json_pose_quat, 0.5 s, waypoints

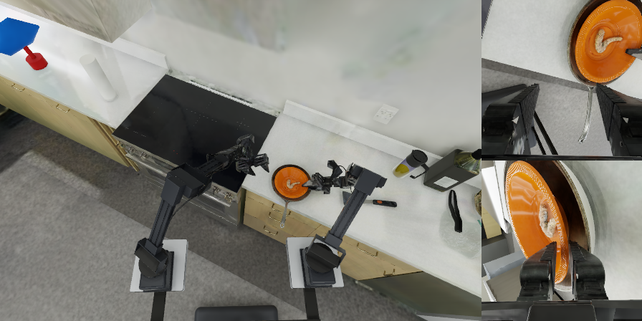R 364 -345 37, 23 73 -65, -20 -61 -76, 14. L 389 -117 153, 0 -48 -87, 2 -87 48, 65. Camera -121 6 1205, 48 -3 -88, -2 -100 2
{"right": {"position": [0.364, -0.345, 0.037], "rotation": [0.415, -0.896, 0.142, -0.061], "gripper": 0.014}, "left": {"position": [0.389, -0.117, 0.153], "rotation": [0.250, 0.968, 0.008, -0.003], "gripper": 0.065}}

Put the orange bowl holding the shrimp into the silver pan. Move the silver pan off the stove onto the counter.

{"right": {"position": [0.350, -0.387, 0.081], "rotation": [0.415, -0.897, 0.141, -0.062], "gripper": 0.054}, "left": {"rotation": [0.250, 0.968, 0.006, 0.000]}}
